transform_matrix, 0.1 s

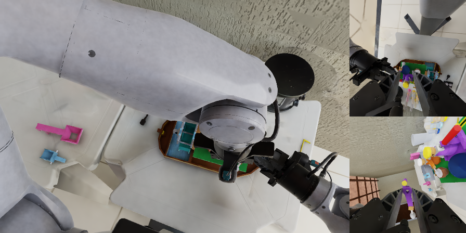R 314 -114 310, 32 94 -12, -25 -4 -97, 18. L 258 -64 383, 0 -22 -97, -14 97 -22, 26. Camera 100 12 897, 37 13 -92, 34 -94 0
right matrix: 0.915 -0.248 0.317 0.314 -0.336 -0.036 0.941 -0.114 -0.222 -0.968 -0.117 0.310; gripper: 0.018
left matrix: -0.991 -0.137 0.001 0.258 -0.133 0.966 -0.223 -0.064 0.030 -0.221 -0.975 0.383; gripper: 0.026

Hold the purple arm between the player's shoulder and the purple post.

right matrix: 0.915 -0.249 0.318 0.314 -0.337 -0.037 0.941 -0.114 -0.222 -0.968 -0.118 0.311; gripper: 0.000
left matrix: -0.998 0.001 0.066 0.263 -0.012 0.978 -0.209 -0.076 -0.065 -0.210 -0.976 0.374; gripper: 0.027
